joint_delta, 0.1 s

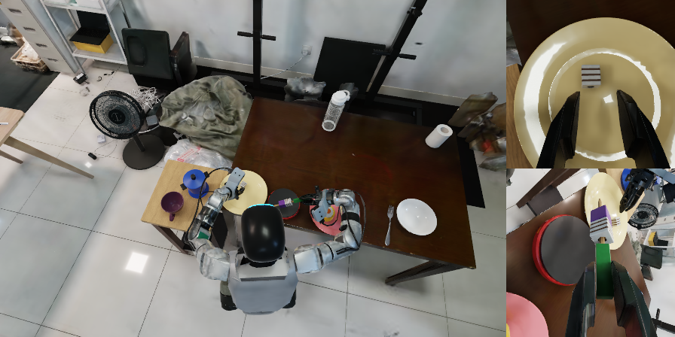R joints -34 -64 15 37 27 -72 82, 262 -189 154, 22 82 -53, 59 33 74, 15. L joints -52 32 -28 14 -33 50 -17, 382 62 61, 55 -49 -68, -65 -76 3, 34. Camera -149 32 1163, 49 -3 -87, -6 -100 0

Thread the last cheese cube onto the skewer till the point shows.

R500495499501500501501485 L501502503497503499507499
